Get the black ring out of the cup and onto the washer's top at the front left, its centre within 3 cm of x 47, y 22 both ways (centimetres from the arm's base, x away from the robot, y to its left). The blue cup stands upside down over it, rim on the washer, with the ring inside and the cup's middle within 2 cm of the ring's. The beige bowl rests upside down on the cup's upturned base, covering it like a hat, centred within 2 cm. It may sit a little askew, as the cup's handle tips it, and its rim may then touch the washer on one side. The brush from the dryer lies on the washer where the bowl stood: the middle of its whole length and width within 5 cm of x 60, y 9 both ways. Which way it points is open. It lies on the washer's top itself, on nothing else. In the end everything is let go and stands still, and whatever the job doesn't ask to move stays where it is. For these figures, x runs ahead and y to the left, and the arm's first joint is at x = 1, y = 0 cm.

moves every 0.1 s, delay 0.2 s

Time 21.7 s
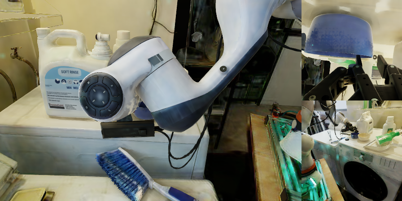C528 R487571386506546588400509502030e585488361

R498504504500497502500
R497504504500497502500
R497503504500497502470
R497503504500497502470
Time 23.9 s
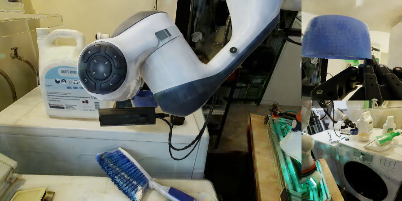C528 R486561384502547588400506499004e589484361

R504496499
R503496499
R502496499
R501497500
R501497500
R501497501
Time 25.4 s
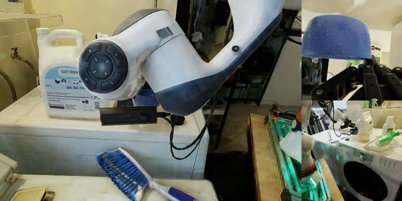C528 R487559384503547588400507499004e589483361

hold
hold
hold
hold
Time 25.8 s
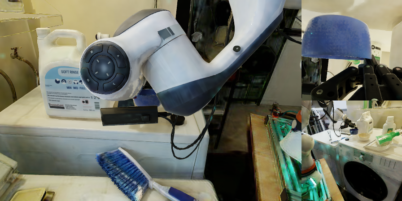C528 R487559384502546589400507499004e589483361

R504501499500497494497
R509501497501494487497
R524501494503492482497
R536501492505491480497
R531500493505493485497
R536499493506493486497
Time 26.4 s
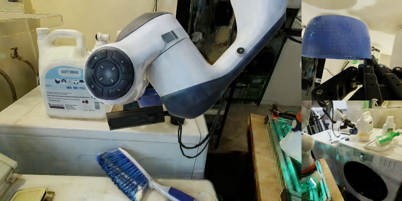C528 R492560383503544590403521493004e591481361

R540498492506494486497
R539498493506494487497
R543499492507494484497
R545500492507493482497
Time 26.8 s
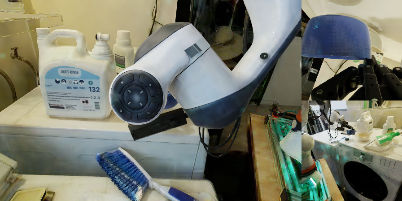C528 R501561380504540592406534489004e594478361

R534499494506494486497
R526499496504494485497
R520498498503494482497
R512497500501488465497
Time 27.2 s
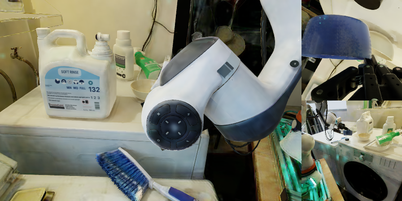C528 R512562378503533594414548486004e598475359

R506497500499483449497
R502496500498480438497
R500496501497479433497
R499497502497478431497
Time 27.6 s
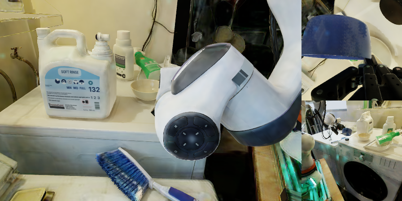C528 R516562377503531595439576477004e599474359

R499498502497478430497
R499498502497477429497
R499499501497477429497
R499498501497477429497
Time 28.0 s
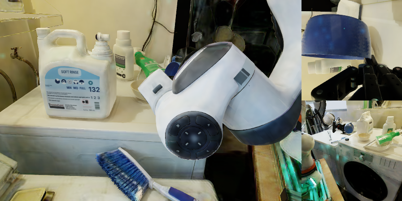C528 R516562377503531595519593469003e599473360

R499498501497478429497
R499498502497478429497
R499499502497478430497
R505500500499483444497
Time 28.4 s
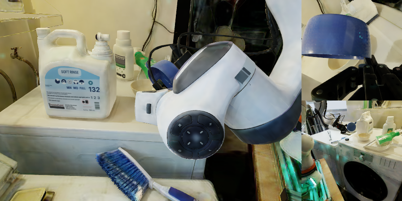C528 R517562377503531595583553480003e599473362

R511501498501488458497
R524504495505492471497
R535506492508495478497
R536507491508497484497
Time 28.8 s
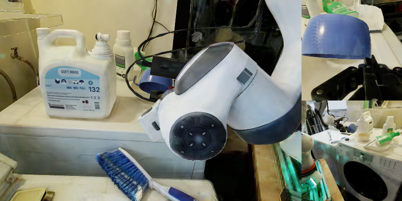C528 R520562377503528596600505495003e599473362

R534508491507498490497
R530508491506500495497
R527508493505501498497
R524508494504503500497
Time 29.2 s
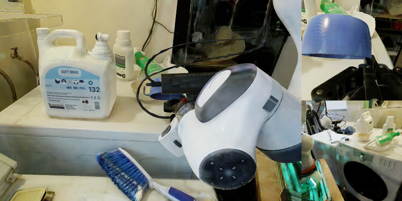C528 R530564375502519598600491500003e600473360

R521508494502503501497
R518507494501504502497
R515507494501504503497
R514507494501504503497
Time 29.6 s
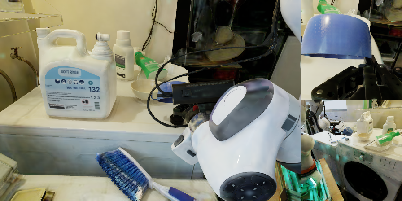C528 R535565374501515599599489500003e600473359

R513508494500504503497
R513509494500504503497
R512508494500504503497
R510507495500504503497
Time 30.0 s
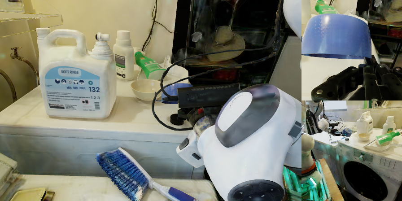C528 R537566374501514599599489500003e600473358

R507506495500504503497
R506505495500504502497
R505504495499504502497
R505505495499504502497
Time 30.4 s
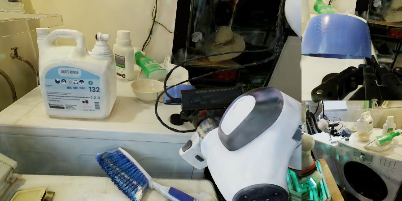C528 R539567374501514599599489500004e601473358

R505505495499504502497
R504505495499504502497
R504505495499504502497
R504505495499504502497
R504505495499504502497
R504505495499504502497
R503504495500503503497
R500503496500502502497
R499502497
R498501499
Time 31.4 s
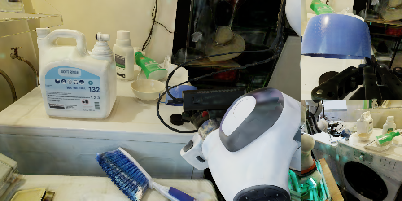C528 R540567373503514599600490498003e600473358

R498501500
R498501500
R498501500
R498501500
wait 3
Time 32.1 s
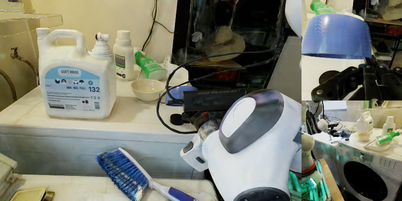C528 R540568372503514599600491498003e600474357

hold
hold
hold
hold
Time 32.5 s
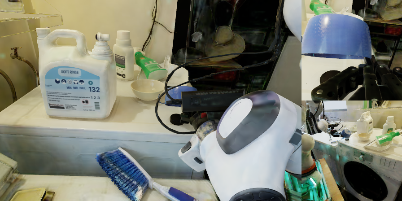C528 R540568372504514599600491497003e600474357

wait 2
R500502501
R500504501
R500511501
R500515501
R499516501
R498517501
R497516500
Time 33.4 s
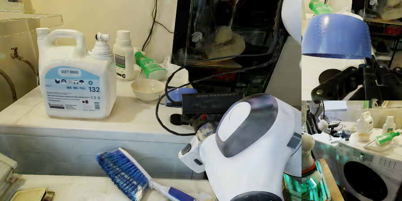C528 R541570373505513599600491496003e598475357

R496515499
R496514499
R496512499
R496512499
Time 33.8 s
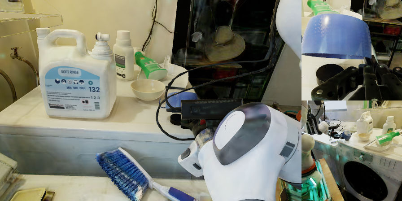C528 R541573373505512599599491496003e597477356

R495512499
R495510499
R495509499
R495507499
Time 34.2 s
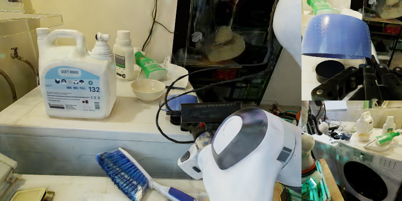C528 R541575373506512599599491496003e596478356

R495506499
R495505500
R495505500
R496504500
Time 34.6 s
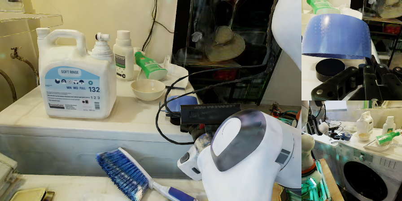C528 R541576373506513599599491496003e595479356

R496503500
R497503500
R497502500
R497501501
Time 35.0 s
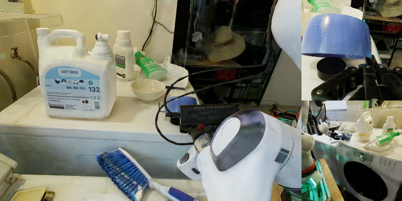C528 R541577373505514599600491496003e595479356

R497501501
R497501501
R497501501
R498501501
R498501500
R498501500
R498501500
R498501500
R498501500
R498501500
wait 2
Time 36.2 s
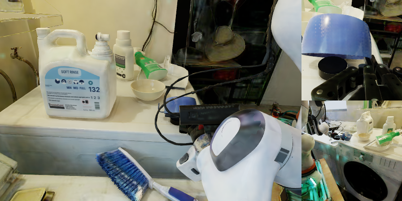C528 R540577373505514599600491497003e595479356

hold
hold
R500500501500500500514
R500500501500500500507
R501500501500500500506
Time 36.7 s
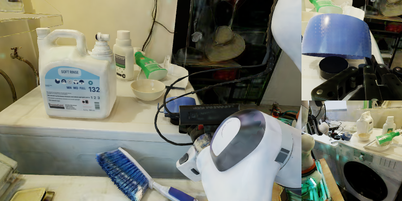C528 R540577372504514599600491497005e595479356

R501499501
R510500500493500500500
R519501498486500500500
R521500498480501501500
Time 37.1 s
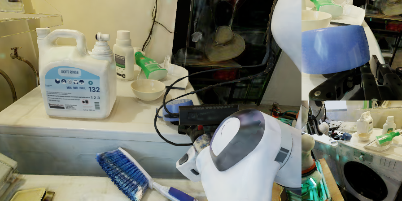C528 R539578372504516599600491498011e596477356

R520495499476502501500
R516492499474502501500
R514493500473501500500
R514493500473501499500
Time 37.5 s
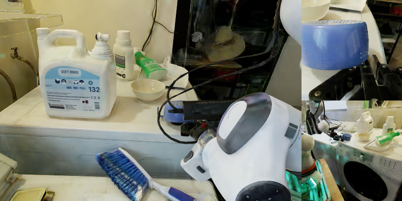C528 R541581370503536593600493500011e602471360

R514493500474501499500
R516493491474500499500
R518493483475500499500
R520493477475500500500
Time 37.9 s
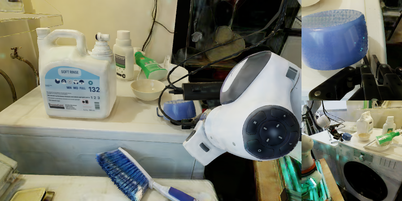C528 R541582368503560580600494501011e613463366

R520493473475500500500
R520493476483500499500
R520493479490499499500
R519495480496499498500
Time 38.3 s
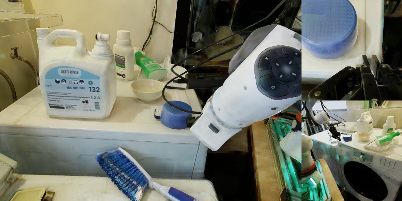C528 R543581360502576565600496502011e622458368

R519498479498500498500
R518499478
R517498477
R513491484
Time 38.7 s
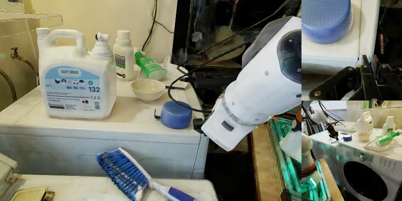C528 R546580353501580560600496504011e626457368

R509485492500502498500
R498470505501502498500
R489458514502502499500
R477450528504507504500
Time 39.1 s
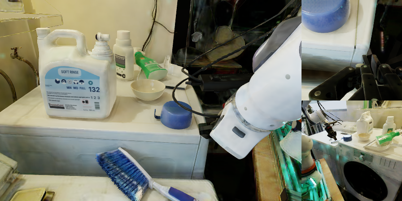C528 R547579349499580560600497505011e627457368

R467449539505512510500
R464458543506513512500
R465468542506513513500
R469477539506513512500
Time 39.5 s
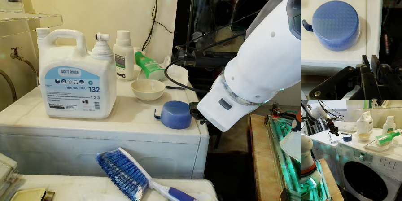C528 R537566357497579562600506498011e629456369

R479485527505510509500
R477488526505510509500
R474490527505511510500
R468491531505511511500
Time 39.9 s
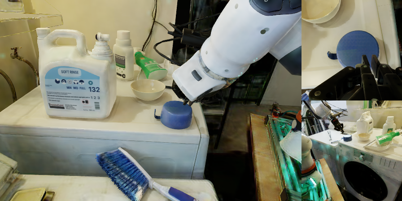C528 R529561366494576565598517489011e629456370

R474493526504510508500
R472495527504510509500
R469496528504510511500
R465495531504510512500
